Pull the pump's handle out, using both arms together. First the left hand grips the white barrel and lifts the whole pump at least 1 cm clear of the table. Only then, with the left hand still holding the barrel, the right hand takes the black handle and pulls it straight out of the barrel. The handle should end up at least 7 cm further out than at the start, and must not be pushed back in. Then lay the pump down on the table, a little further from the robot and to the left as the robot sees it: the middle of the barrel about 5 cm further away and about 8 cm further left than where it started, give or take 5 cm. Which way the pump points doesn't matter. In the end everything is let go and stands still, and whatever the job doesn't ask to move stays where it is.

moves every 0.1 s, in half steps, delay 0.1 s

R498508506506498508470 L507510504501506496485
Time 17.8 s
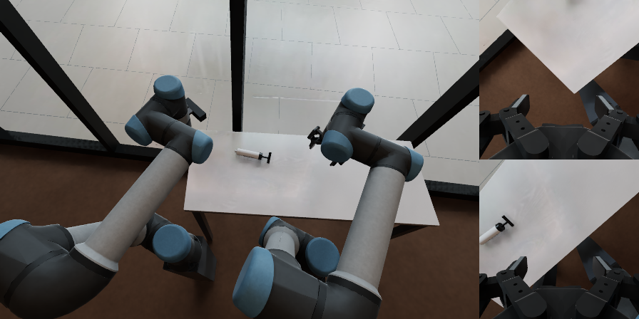C562 R575696359498600501568502427085 L452699370497600500569502428085

R497518509511494517470 L515518512502512494485
R492542523519490532472 L536546525502524488485
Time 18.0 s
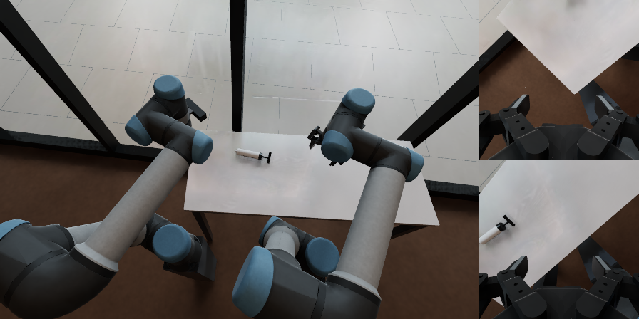C562 R575697360494600504569507428067 L453700371499600501567501426071

R488560530524486540487 L552566535503530486500
R484580541528484548500 L569592547501536484500
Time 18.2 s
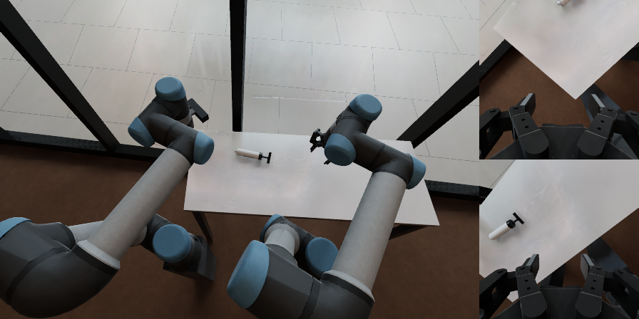C562 R574702362482598510570520431055 L458705374504600502560499420070

R483590545528484548500 L577600552503536486500
R483596549528484548500 L582608556501536485500
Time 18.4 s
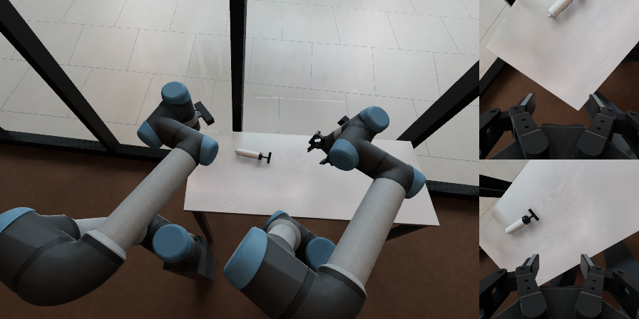C562 R572710366467593518569536438055 L464713379509600502550497414070

R481598549528484548500 L583608554503536484500
R481598549528484548500 L581608553501536484500
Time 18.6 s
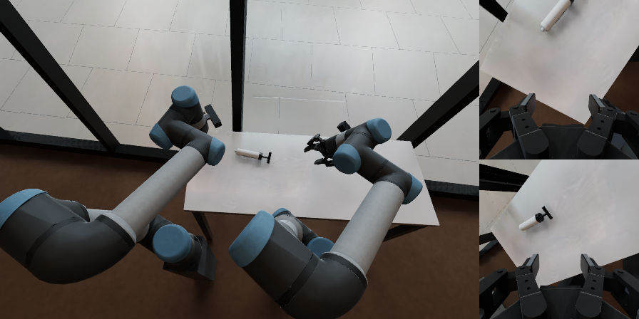C562 R571718371453585524566552445055 L472722385514599502540496409070

R481596549526484547500 L581608553503536484500
R484596547526484547500 L583610554501536485500
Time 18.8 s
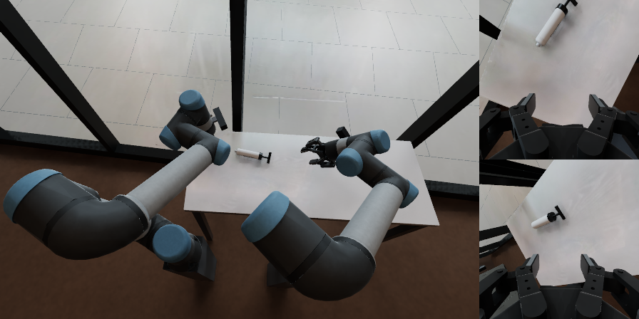C562 R569727376440575528559565453055 L479731390520598502530496405070

R482596547528484548500 L583610554501536485500
R482596547528484548500 L584610552501536485500
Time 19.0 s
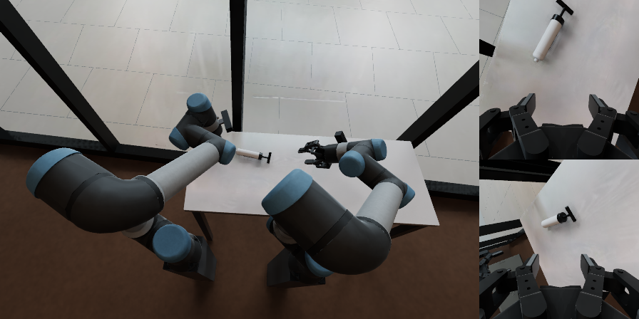C562 R568735380428563530551577462055 L487741395524597500519495402070

R482594547528484548500 L583606554503536484500
R484594547528484548500 L583606554503536484500
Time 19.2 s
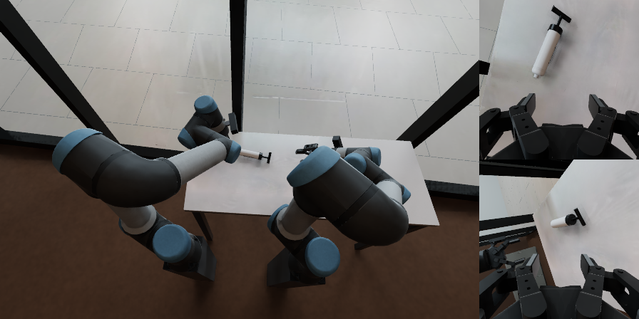C562 R566743385418549531541587472055 L494750400529596498507496400070

R482594547528484548500 L583604554503536484500
R485580539528484548500 L573592546501536484500
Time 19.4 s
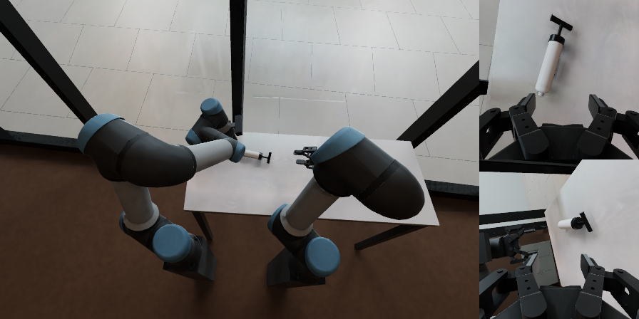C562 R565752389411533531528594482055 L502759406533594496496497400070

R487564532528484548500 L561576538501536484500
R491540520522488539500 L541550522501530485500
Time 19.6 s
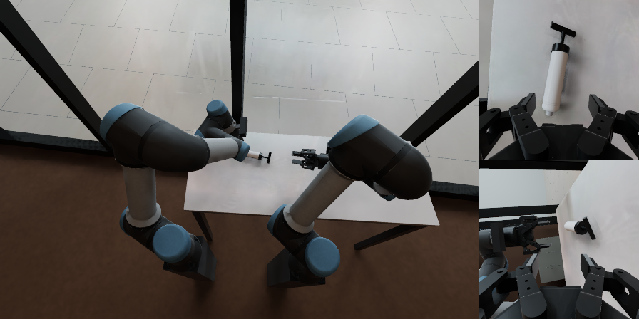C562 R564758392406517528515599491055 L508766410538592493485498401070

R491528514517490531500 L527534513501522490500
R494512504507494515500 L509516505501510496500
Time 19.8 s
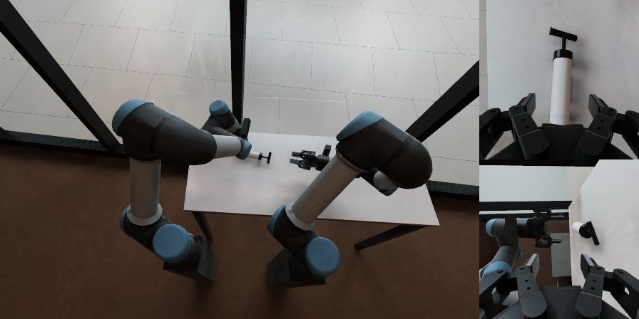C562 R564761394404505526505600498055 L511769411541591490477500403070

R496506501504498508500 L501510503
R497500497 L496504499
